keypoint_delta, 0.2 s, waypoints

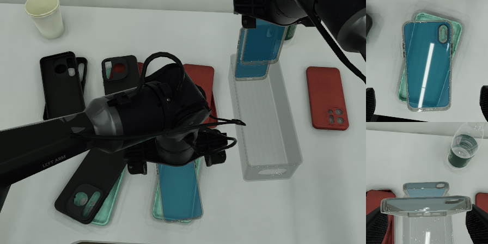R 150 468 479, -2 84 55, 100 0 3, 74. L -11 579 260, -1 99 11, 99 -1 14, 99. Camera 691, 0 86 50, 100 0 0

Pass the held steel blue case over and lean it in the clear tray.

R499515502511500501490500500 L501507499504499501495499499
